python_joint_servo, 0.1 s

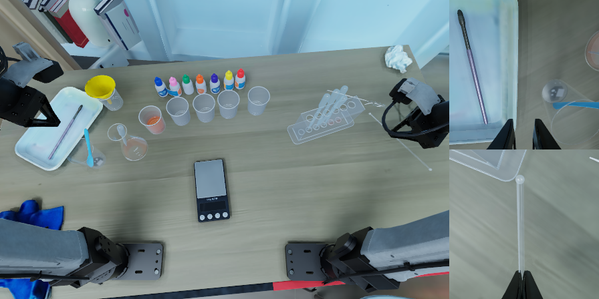R joints -39 106 74 -62 -16 -81, 275 -394 56, 12 26 -96, 67 -74 -12, 3. L joints 30 99 82 -75 8 52, 276 360 121, 3 -14 -99, -38 -92 12, 16. Camera 55 -6 553, 34 1 -94, 0 -100 -1
right.servo_j([-0.681, 1.859, 1.295, -1.084, -0.281, -1.412])
right.gripper.move(0.003)
left.servo_j([0.520, 1.731, 1.424, -1.305, 0.141, 0.909])
left.gripper.move(0.016)

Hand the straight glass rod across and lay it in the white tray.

right.servo_j([-0.645, 1.751, 1.453, -1.354, -0.538, -1.205])
right.gripper.move(0.000)
left.servo_j([0.423, 1.641, 1.571, -1.527, 0.308, 0.708])
left.gripper.move(0.034)
